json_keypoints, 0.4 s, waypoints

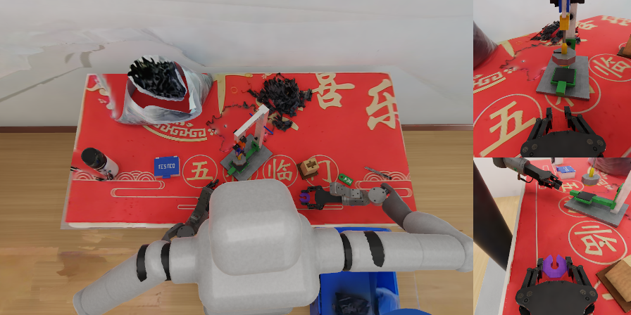R 205 -227 51, 12 91 -40, 99 -13 1, 40. L 280 97 45, 81 -49 -33, -52 -86 0, 22. Camera 0 44 1200, 32 -1 -95, -5 -100 0
{"right": {"points": [190.4, -335.9, 98.2, 175.6, -222.8, 50.5, 235.2, -230.7, 51.0]}, "left": {"points": [183.3, 155.1, 84.4, 269.2, 78.4, 44.6, 291.1, 114.7, 44.5]}}

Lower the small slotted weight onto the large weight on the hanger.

{"right": {"points": [273.1, -211.8, 147.2, 285.4, -101.0, 101.7, 305.1, -104.9, 102.0]}, "left": {"points": [183.3, 155.1, 84.5, 269.1, 78.3, 44.5, 291.2, 114.8, 44.5]}}
